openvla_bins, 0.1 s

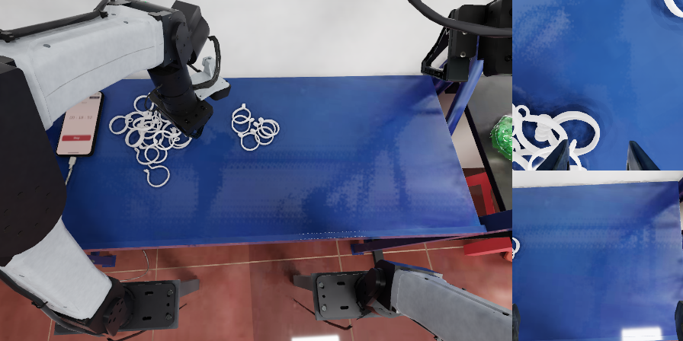R 257 -128 325, -5 -12 99, 100 -1 5, 98. L -137 -90 566, -3 35 93, 74 64 -21, 38. Camera 556, 3 -34 -94

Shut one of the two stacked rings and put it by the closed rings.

128 128 128 128 128 128 255 125 127 128 128 127 125 100
